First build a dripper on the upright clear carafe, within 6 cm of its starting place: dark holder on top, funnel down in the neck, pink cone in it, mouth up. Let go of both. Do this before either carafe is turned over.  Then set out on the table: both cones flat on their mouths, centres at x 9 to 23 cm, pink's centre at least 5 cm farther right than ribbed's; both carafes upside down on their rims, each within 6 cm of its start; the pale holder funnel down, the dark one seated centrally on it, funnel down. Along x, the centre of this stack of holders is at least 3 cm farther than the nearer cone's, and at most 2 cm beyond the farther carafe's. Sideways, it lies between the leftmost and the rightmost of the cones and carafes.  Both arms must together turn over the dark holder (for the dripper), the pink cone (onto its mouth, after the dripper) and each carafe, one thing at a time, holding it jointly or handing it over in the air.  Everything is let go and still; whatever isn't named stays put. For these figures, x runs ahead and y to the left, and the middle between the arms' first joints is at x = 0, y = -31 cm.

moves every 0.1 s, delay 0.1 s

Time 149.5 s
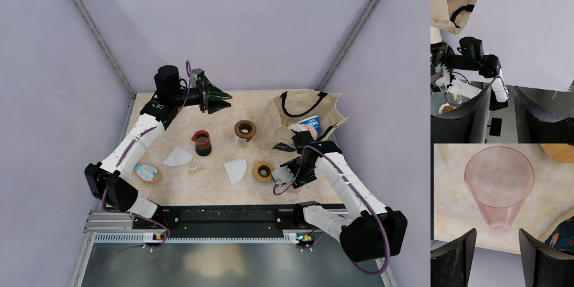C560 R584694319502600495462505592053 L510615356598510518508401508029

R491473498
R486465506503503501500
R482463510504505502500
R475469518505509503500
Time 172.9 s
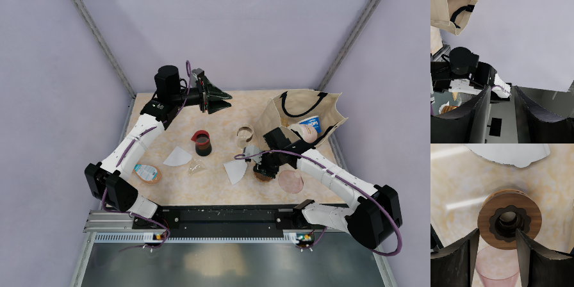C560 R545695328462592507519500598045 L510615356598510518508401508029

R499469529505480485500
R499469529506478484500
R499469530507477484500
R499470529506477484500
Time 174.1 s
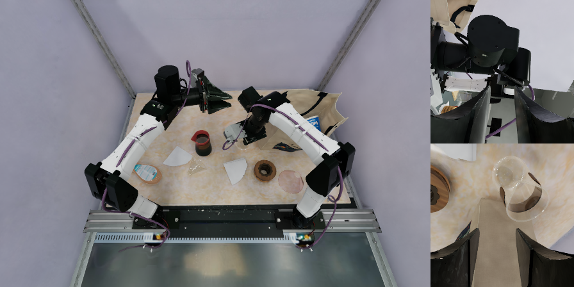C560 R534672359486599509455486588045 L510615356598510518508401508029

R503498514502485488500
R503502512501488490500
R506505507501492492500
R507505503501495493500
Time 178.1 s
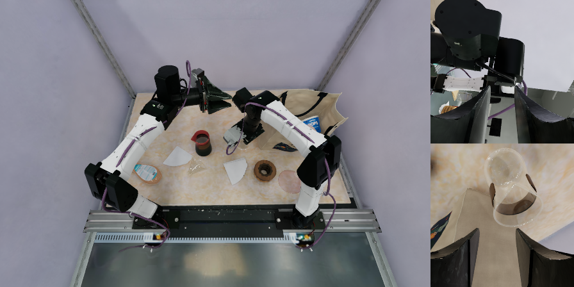C560 R533677365496599510439489579045 L510615356598510518508401508029

R503505500499502499488
R504507501498503499491
R504510502498504499500
R505511503498506499500
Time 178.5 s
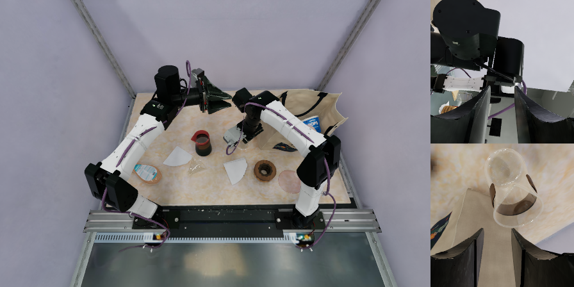C560 R533678365496599510439490579034 L510615356598510518508401508029

R505512504499507499500
R505508504500506500500
R505508505500505500500
R505508505500504501500
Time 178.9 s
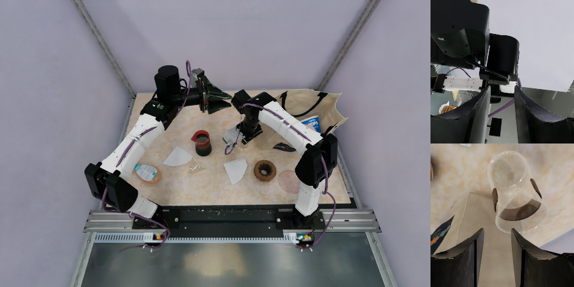C560 R534680365498600508441492580034 L510615356598510518508401508029

R505510506501503501500
R505511505501503501500
R504510506501503500500
R503508507502503501500
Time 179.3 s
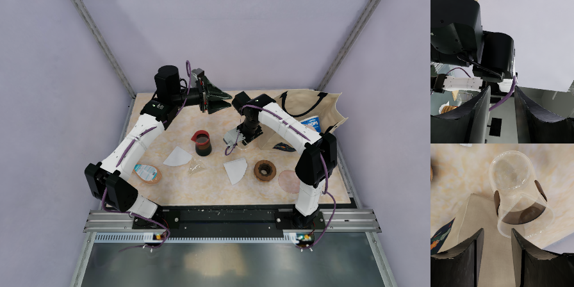C560 R535683365498600507442493581034 L510615356598510518508401508029

R502508508502503501500
R503510506
R504510506
R504510506
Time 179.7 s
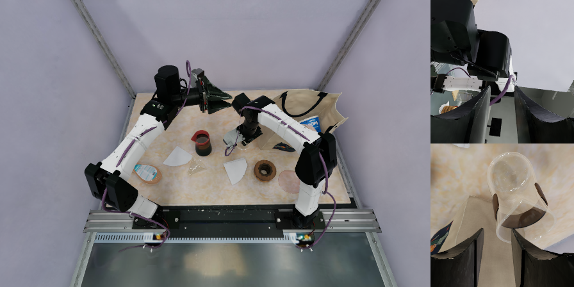C560 R535686366498600508442493581034 L510615356598510518508401508029

R504511507
R504510507
R503507506
R503505505
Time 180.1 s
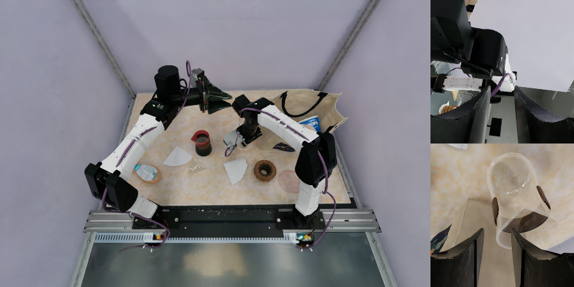C560 R535688366498600508443493582034 L510615356598510518508401508029

R503502505
R503502504
R504502503
R504502503
R504502503
R504502503
R504502503
R503501503
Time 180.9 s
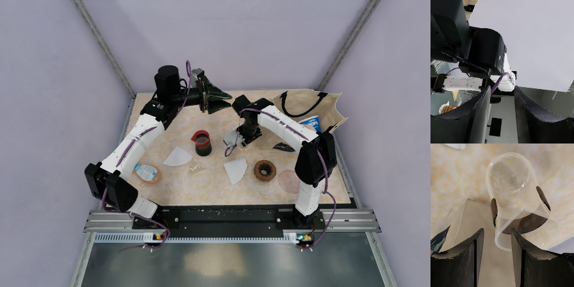C560 R535689367498600508443492582034 L510615356598510518508401508029

R502500502
hold
hold
hold
R500500500500500500466 L499500502500499501540
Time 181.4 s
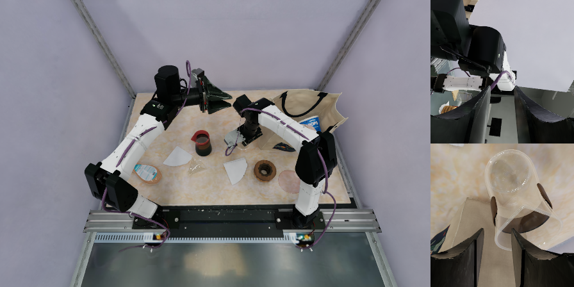C560 R536689368498600509444492582034 L510615356598510518508401508029

R500500500500500500466 L498500504500499502540
R500500500500500500479 L496500508500498503540
R499500499499500500494 L495500512500497503520
R499500499499500501494 L493501516501495504515
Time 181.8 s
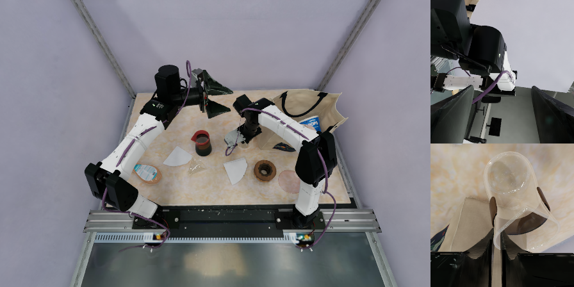C560 R536689368498600509444491582006 L510615356598511518509401509076

R499500499499500501494 L492503519502494505506
L493504519503493504500
L494504517505493504500
R499494499 L495504515506494503500
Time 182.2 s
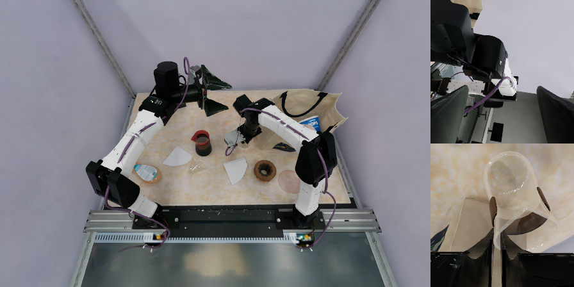C560 R536689368498600509444491582006 L508615360597513522512401508086

R499489499 L496504513507494502500
R499479499 L496503512507495501500
R498470499 L497503511508495500500
R497458501502500502494 L499505509508495499500
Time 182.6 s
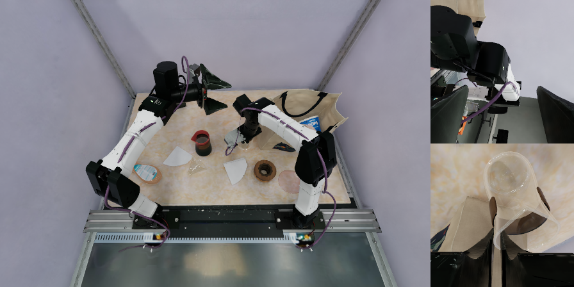C560 R536688368499600508444493582006 L508616362596514526513401504086

R496450502505499504494 L500506508508495499500
R496450502510499508494 L503506503506496498500
R496454502514499510494 L506502498506497497500
R496454502520499513494 L508501494503499497500
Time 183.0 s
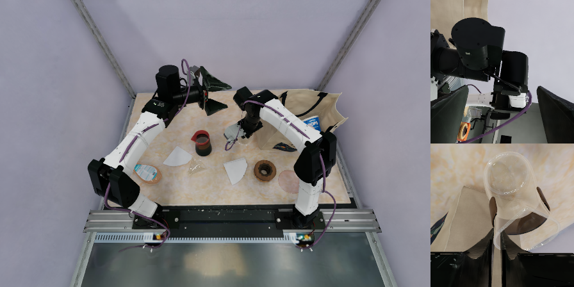C560 R536680369497599511444490582006 L508620365595513530513401503086

R494448504525499517494 L510499490501500497500
R492445508529499519494 L509496488499501496500
R489444512531498520494 L507497488497500496500
R488445513532498521494 L506498489496500497500
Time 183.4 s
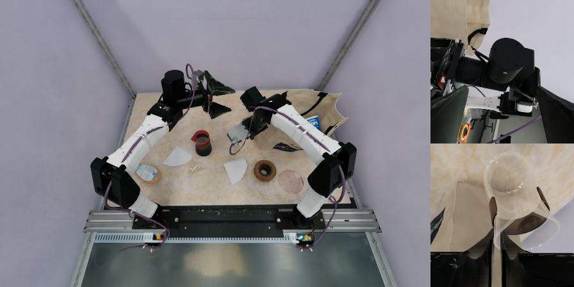C560 R537672368488596525446473580006 L511623364595513529512401504086

R488445513533498521494 L506497488496500497500
R489442512534498521494 L506495488496501497500
R489437512535498522494 L506497488495501497500
R490433510536498522494 L507498489495501498500
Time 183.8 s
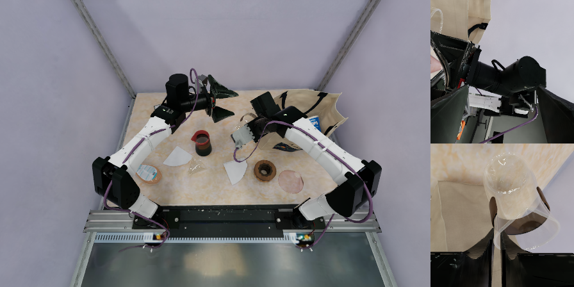C560 R537665367476587544451451572006 L514626361596514526511401510086

R491431508536498522494 L507500489495501498500
R493430505537498522494 L509501490494501498500
R494428503537497522494 L510504491493501498500
R496427499538497522494 L513504492494501499500
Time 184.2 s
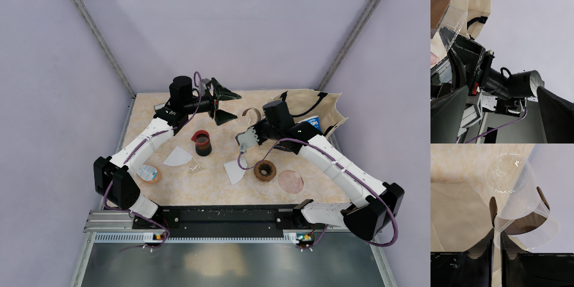C560 R538657366466572561460430559006 L517627358596514523511402515086

R498425497539497523494 L515505494494501499500
R500425493540498523494 L517507497494500499500
R502424491539498523494 L518509501494500499500
R500430495533498519494 L514507504496499500500
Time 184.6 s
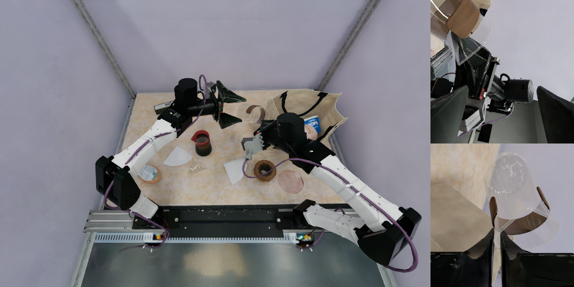C560 R540650363457551574470414542006 L521627355597515520511403520086

R501436493533498518494 L513505505497499499500
R501444492532498518494 L512501505
R503453489530498517494 L512498504
R502455491526498514494 L511496503
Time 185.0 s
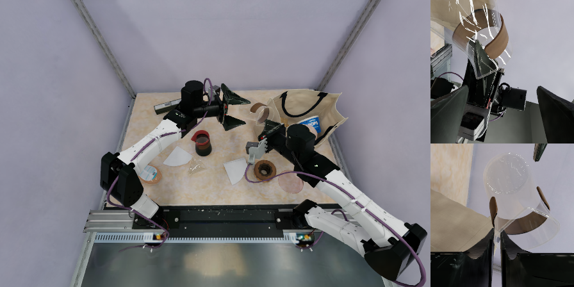C560 R542646360453534581479406527006 L525631355597517519512404524086

R499451495524498513494 L508494504
R498451498523498512494 L506492504
R498456498521498511494 L506491505
R499460497519498510494 L506491504
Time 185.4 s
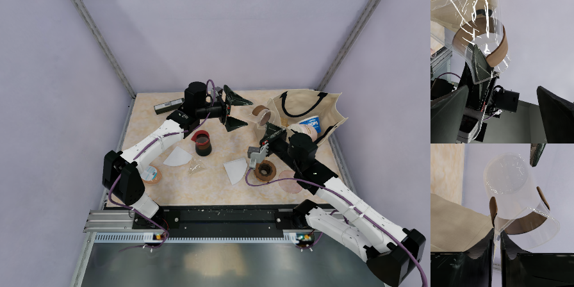C560 R542647359451526583483404520006 L527632355597517519512404525086

R499460496519499509494 L506491504
R500457496518499509494 L505491503
R500454497518499509494 L504490503
R499452497518499509494 L504490503
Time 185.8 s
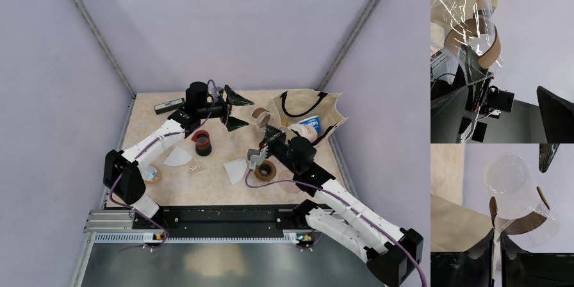C560 R542649358451525583484403519006 L527633356597517520512404525086

R499452498517499509494 L504490503
R499454498517499508494 L503490503
R499455498516499508494 L503491503
R499455498516499508494 L503491503
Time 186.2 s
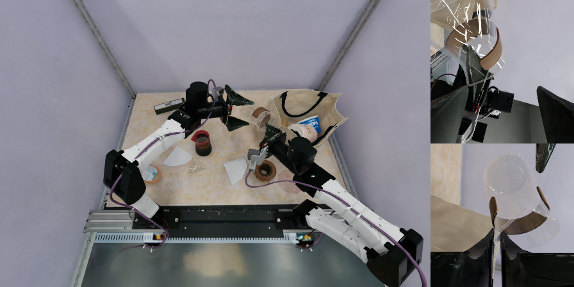C560 R542648358450523584484403517006 L528632356597517520512404525086

R499456497516499508494 L503491503
R499456497516499508494 L503491503
R499456498516499508494 L503491503
R499456498516499508494 L503492502
R499455497516499508494 L502494501
R499456497516499508494 L501497500
R499456497515499508494 L500499501
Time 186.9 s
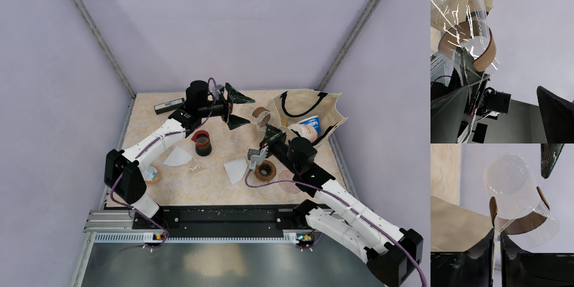C560 R542648358450523584485403517006 L528630356597515520510403524086

R499456497515499508494
R499456497515499508494
R499456497515499508494
R499456497515499508494
R499457498515499508494
R498462499513499507494
R498470500511499505494
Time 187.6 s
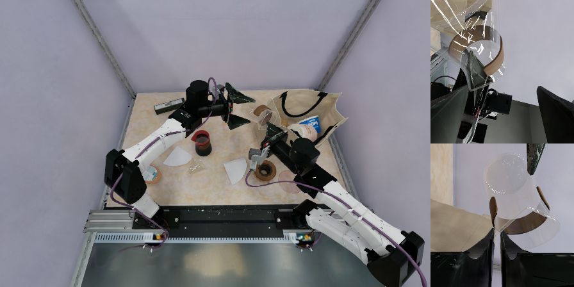C560 R543644358450517585487402512006 L529630356597515520510403523086

R498476500508499504494
R498478500507499504494
R498479500507499504494
R498479500507499504494
R498479500507499504494
R498482500506499503494 L501502499499500500500
R498485500505499503494 L503504499498500499500
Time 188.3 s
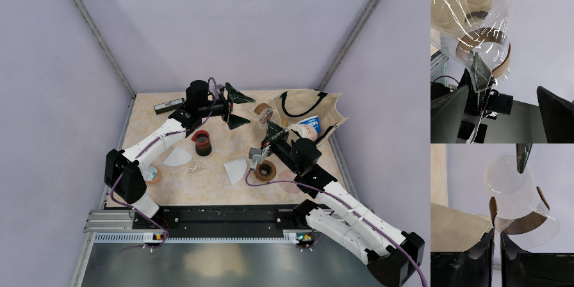C560 R543642358450514585488401510006 L529630356597515520510403523086

R499490500503499502494 L504506500
R499494500502500501494 L505508500497499498500
R500497500501500501494 L506512499496500498500
R500500500500500500494 L506514498496500498500
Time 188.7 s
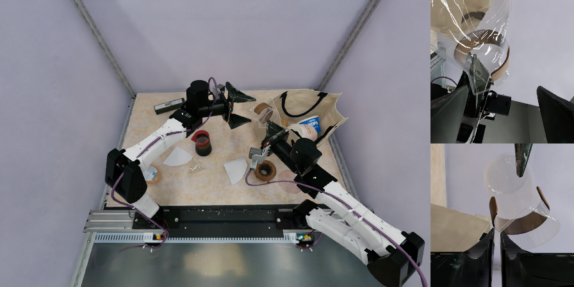C560 R542641358449514585488401509006 L529629357597513521507403524086

R501503500499500499494 L506518498495500499500
R501502500 L506521498495499500500
R501502500 L506521498495499500500
L506520498495499499500
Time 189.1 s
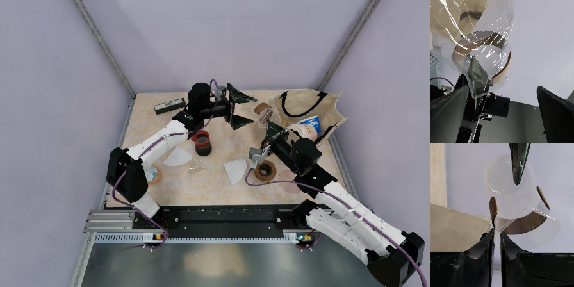C560 R542642358449514585488401509006 L531631357597510521505404526086

L506520499495499499500
L506520499495499499500
L505520499495499499500
L506517499496500499500
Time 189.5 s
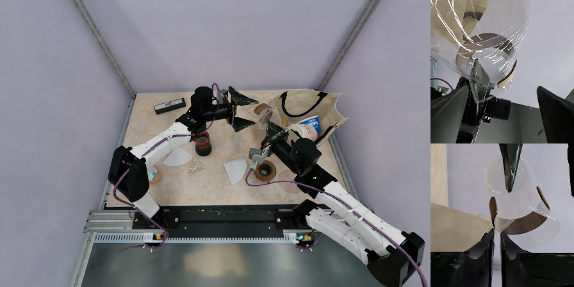C560 R543642358450515585488401510006 L533633357597509521502404529086

L507515500497500500500
L509513500
L510512500
L510509500
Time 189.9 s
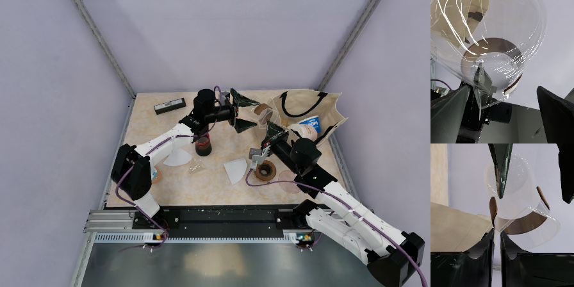C560 R543642358450515585487401510006 L536636357597509521502405531086

L509505501
L509501501
L509499502
L510499501
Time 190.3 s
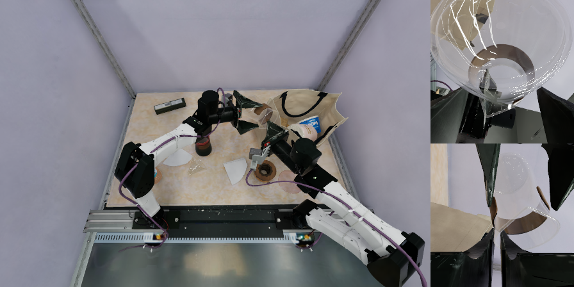C560 R543642358450515585487401510006 L538638357597510521503405532086

L510500501
L510501501
L510500501
L510500502
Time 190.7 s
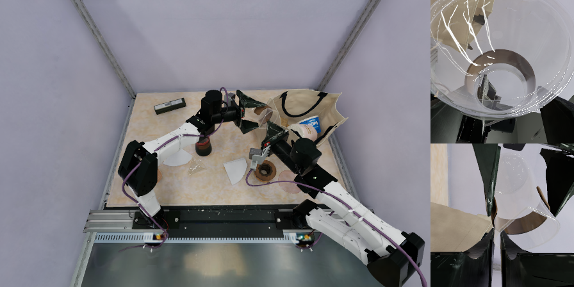C560 R543642358450515585487401510006 L541638358597509521502405532086

L510501502
L509502501
L506502500
L504501500
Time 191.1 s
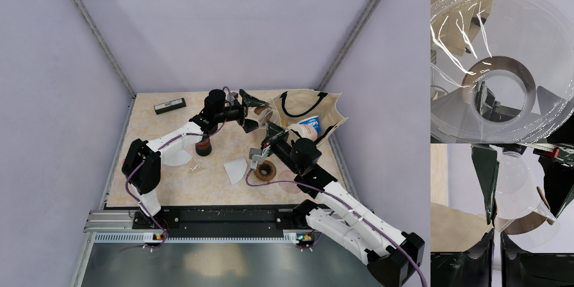C560 R543642358450515585487401510006 L544638359597509521502405531086

hold
hold
hold
L501502499
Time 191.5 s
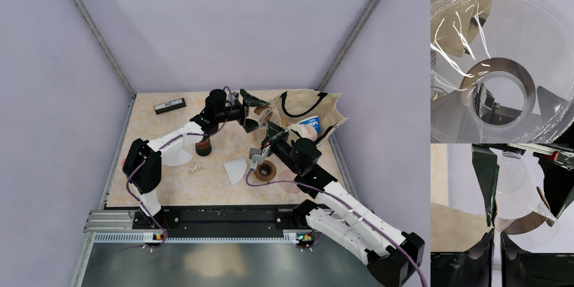C560 R543642358450515585487401510006 L544638359597509521502405531086

L501502499
L501502499
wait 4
L500501499499500500460
L499501500499500500460
L499500500500500500460
L499500500500500500460
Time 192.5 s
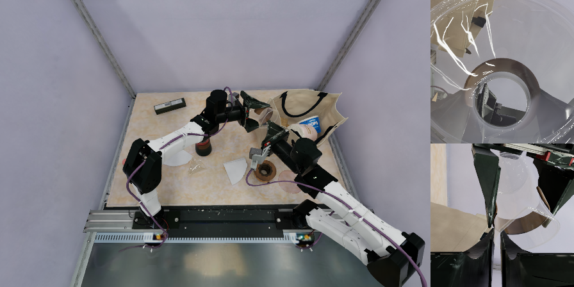C560 R543642358450515585488401510006 L544638359597509521502405532075

L499500500500500500460
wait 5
R499501500500500501524
R499501500500500501524
R500501500500500500521
